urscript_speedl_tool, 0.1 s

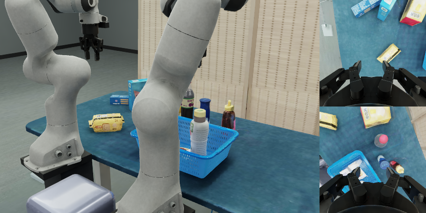R 127 312 1346, 0 100 1, 93 -1 38, 67. L -318 314 1537, 0 100 -1, 81 -1 -59, 54. Camera 633, 0 34 94, 100 0 0

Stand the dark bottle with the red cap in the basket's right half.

speedl(in_tool([0.126, 0.067, -0.007, 0.01, 0.03, 0.01]), a=5) # right
rq_move(54) # right
speedl(in_tool([0.000, 0.000, 0.000, 0.00, 0.00, 0.00]), a=5) # left
rq_move(94) # left
